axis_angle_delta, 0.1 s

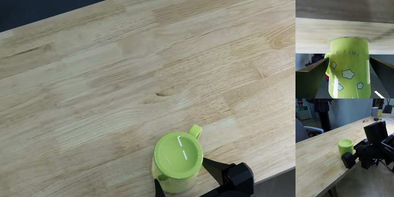R 429 3 42, 88 6 -46, -7 100 -1, 86. Camera 273 132 721, 41 -17 -89, -38 -92 0

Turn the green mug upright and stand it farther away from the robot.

position: -1.7 -0.1 0.6; rotation: 0.05 -1.00 0.00 2.0; gripper: 8.6
